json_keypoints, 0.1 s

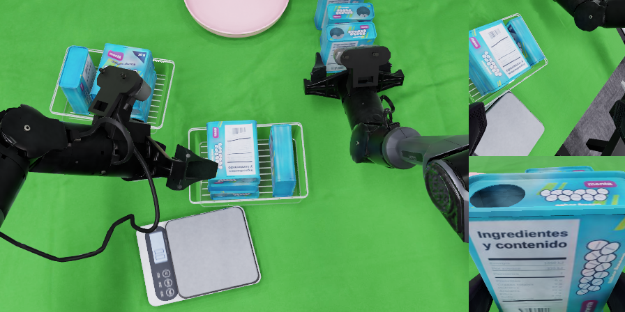R 551 -206 69, 93 2 -37, 2 -100 1, 81. L 306 72 253, 15 -72 -68, -53 -64 56, 98. Camera 12 29 948, 38 -3 -92, -8 -100 0
{"right": {"points": [438.9, -208.0, 112.8, 549.4, -155.4, 68.5, 551.6, -256.3, 69.1]}, "left": {"points": [287.6, 158.7, 333.9, 274.4, 34.7, 285.5, 337.2, 110.0, 219.6]}}

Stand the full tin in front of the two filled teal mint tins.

{"right": {"points": [455.7, -219.5, 89.5, 569.9, -174.9, 49.5, 567.7, -269.4, 49.6]}, "left": {"points": [286.2, 159.8, 334.9, 265.7, 34.7, 291.5, 330.4, 105.3, 220.8]}}
